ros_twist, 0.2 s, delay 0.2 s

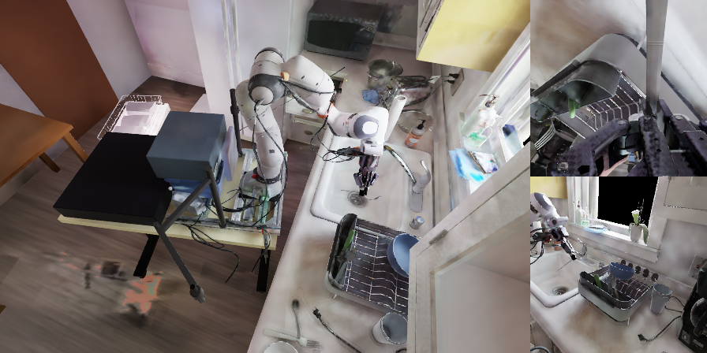R 414 -144 198, 0 -62 -79, 80 47 -37, 11. Camera 93 -809 1097, -8 61 -79, 99 13 0

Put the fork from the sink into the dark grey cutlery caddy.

twist: {linear: {x: -0.037, y: -0.108, z: 0.086}, angular: {x: -0.47, y: -0.36, z: -0.45}}
gripper: {position: 0.000}
